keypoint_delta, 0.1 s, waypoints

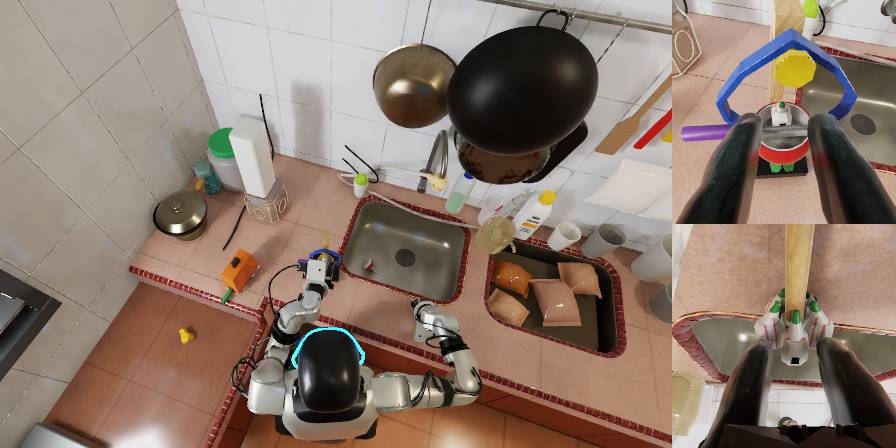R 287 1078 389, 8 83 55, -99 1 13, 27. L -25 969 471, 17 37 91, 99 -5 -16, 28. Camera 1131, 1 84 54, 100 -2 0

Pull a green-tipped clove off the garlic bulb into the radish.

R500501499480500504518499498 L500501500504498500495499501
